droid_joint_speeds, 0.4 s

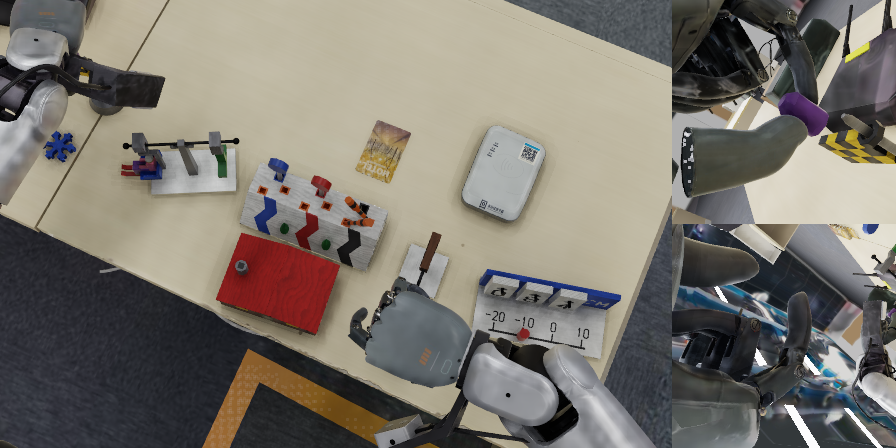R joints -56 -18 76 -92 75 -11 -25, 325 33 241, 59 35 -73, -48 88 4, 25, tips -47 149 34, -12 175 84, -19 121 31, -40 123 35, -59 115 34. L joints -29 40 -10 -76 -44 -45 31, 459 550 153, -16 32 -93, -90 -43 0, 14, tips 45 -121 82, 40 -144 117, 16 -111 61, -1 -116 67, -23 -112 66. Camera 140 -5 1228, 25 13 -96, 47 -88 0

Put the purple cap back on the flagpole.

[0.00, 0.00, 0.00, 0.00, 0.00, 0.00, 0.00, 0.57, 0.000, 0.000, 0.000, 0.000, 0.000, 0.000, 0.000, 0.000, 0.000, 0.000, 0.000, 0.000, 0.000, 0.000, 0.000, -0.08, -0.13, 0.07, 0.12, -0.17, -0.03, -0.05, 1.00, 0.000, 0.000, 0.000, 0.000, 0.000, 0.000, 0.000, 0.000, 0.000, 0.000, 0.000, 0.000, 0.000, 0.000, 0.000]
